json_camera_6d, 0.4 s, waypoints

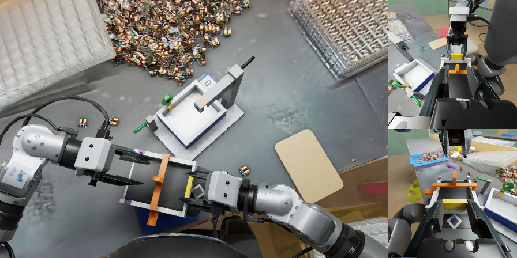R -11 111 597, -91 -9 40, 21 -94 28, 40. L -93 75 552, 90 30 33, -21 94 -27, 31. Camera 718, 0 -28 -96
{"right": {"position": [-0.011, 0.111, 0.597], "rotation": [-0.351, -0.340, -0.872, 0.213, -0.936, 0.280], "gripper": 0.040}, "left": {"position": [-0.093, 0.075, 0.552], "rotation": [0.390, -0.169, -0.905, -0.212, 0.940, -0.268], "gripper": 0.031}}

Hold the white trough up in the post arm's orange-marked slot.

{"right": {"position": [-0.012, 0.110, 0.594], "rotation": [-0.340, -0.337, -0.878, 0.207, -0.938, 0.279], "gripper": 0.000}, "left": {"position": [-0.095, 0.077, 0.554], "rotation": [0.402, -0.178, -0.898, -0.216, 0.935, -0.282], "gripper": 0.032}}
